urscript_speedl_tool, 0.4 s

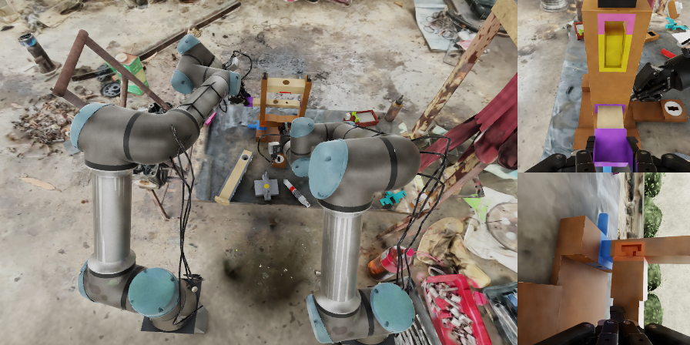R 118 948 837, -18 38 91, -5 -93 38, 0. L -29 831 884, 64 76 -3, -6 1 -100, 36. Camera 1015, 2 84 54, 100 -2 0

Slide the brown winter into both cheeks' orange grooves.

speedl(in_tool([0.000, 0.000, 0.000, 0.00, 0.00, 0.00]), a=5) # right
rq_move(255) # right
speedl(in_tool([0.007, -0.001, 0.004, 0.00, 0.00, 0.00]), a=5) # left
rq_move(254) # left
